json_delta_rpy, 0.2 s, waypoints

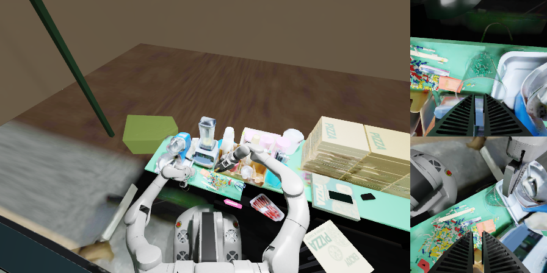R 622 -58 180, 12 47 -87, 72 57 41, 14. L 654 124 110, 55 -15 -82, 24 97 -2, 14. Camera -47 35 1247, 68 -1 -73, -1 -100 1

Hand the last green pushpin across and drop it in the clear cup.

{"right": {"position": {"x": 0.4, "y": -0.2, "z": 0.3}, "rotation": {"roll": -0.1, "pitch": 0.0, "yaw": -0.6}}, "left": {"position": {"x": -61.2, "y": 24.1, "z": 62.2}, "rotation": {"roll": -0.1, "pitch": -0.1, "yaw": 0.1}, "grip": 0.13}}
